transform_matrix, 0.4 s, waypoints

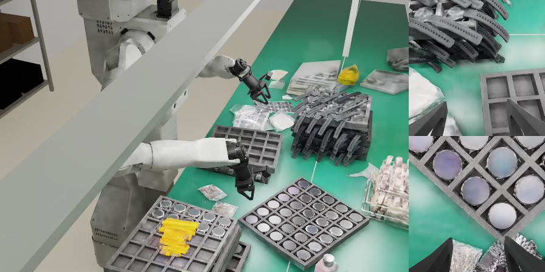R 551 -299 132, 32 8 -94, 25 -97 0, 52. L 477 250 245, 72 1 -69, 0 -100 -1, 59. Base. Camera 849 -1641 1337, -28 78 -56, 94 34 0
right matrix: 0.913 0.249 0.324 0.551 0.234 -0.969 0.083 -0.299 0.335 0.000 -0.942 0.132; gripper: 0.052
left matrix: 0.694 0.003 0.720 0.477 -0.004 -1.000 0.008 0.250 0.720 -0.008 -0.694 0.245; gripper: 0.059
base: 0.000 0.000 0.000

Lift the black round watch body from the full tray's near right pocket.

right matrix: 0.925 0.284 0.252 0.558 0.271 -0.959 0.085 -0.302 0.266 -0.010 -0.964 0.107; gripper: 0.053
left matrix: 0.689 -0.002 0.725 0.478 -0.007 -1.000 0.003 0.250 0.725 -0.007 -0.689 0.246; gripper: 0.060
base: 0.000 0.000 0.001
